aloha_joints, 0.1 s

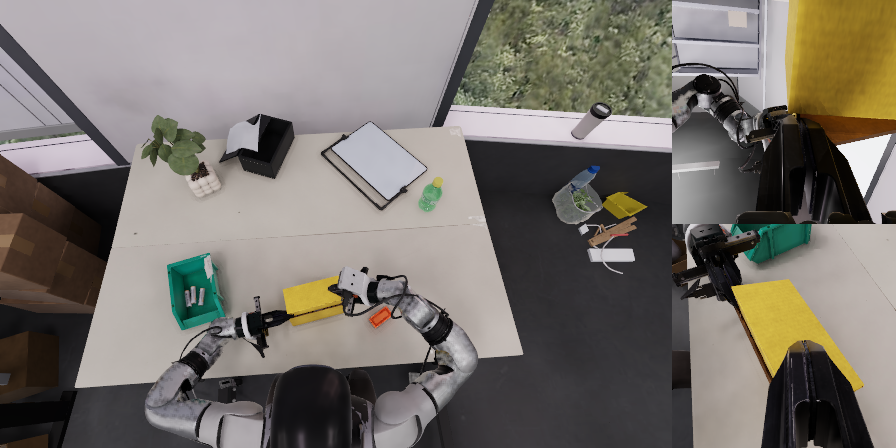R joints -58 -62 26 -21 64 53 38, 281 -27 194, 21 82 -53, 97 -25 -1, 0. L joints -24 74 -50 -5 112 28 48, 233 83 133, 24 -97 0, 97 24 -8, 2. Camera 69 -32 1002, 43 -1 -90, -2 -100 0
[-0.419, 1.295, -0.877, -0.092, 1.957, 0.495, 0.837, 0.03, -1.019, -1.082, 0.446, -0.362, 1.125, 0.929, 0.667, 0.00]

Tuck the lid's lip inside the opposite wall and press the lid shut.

[-0.429, 1.293, -0.901, -0.074, 1.960, 0.516, 0.843, 0.00, -1.005, -1.061, 0.449, -0.393, 1.141, 0.933, 0.633, 0.00]
